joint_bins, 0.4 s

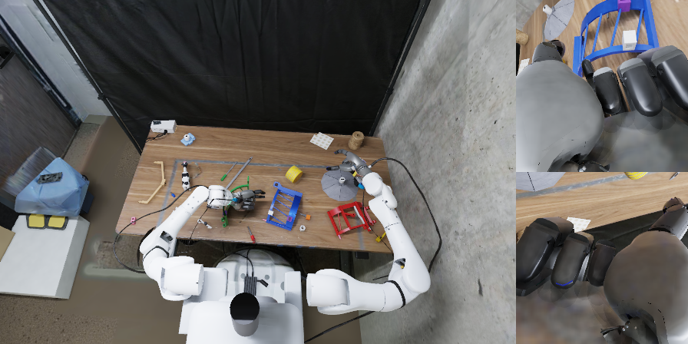R joints -57 -77 1 -106 26 -18 19, 605 -341 269, 15 52 -84, -89 44 12, 96, tips -85 -111 228, -84 -225 226, -31 -138 134, -12 -143 127, 7 -146 125. L joints 31 41 36 -105 -115 51 49, 484 -16 139, 8 -100 -3, -2 3 -100, 30, tips -52 151 220, -53 192 221, -18 147 127, 0 153 117, 17 159 112. Camera -125 -11 1378, 51 2 -86, 5 -100 1

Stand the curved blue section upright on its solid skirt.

128 128 128 128 128 128 128 255 128 128 128 128 128 128 128 128 128 128 128 128 128 128 128 112 117 144 162 139 136 109 84 128 128 128 128 128 128 128 128 128 128 128 128 128 128 128
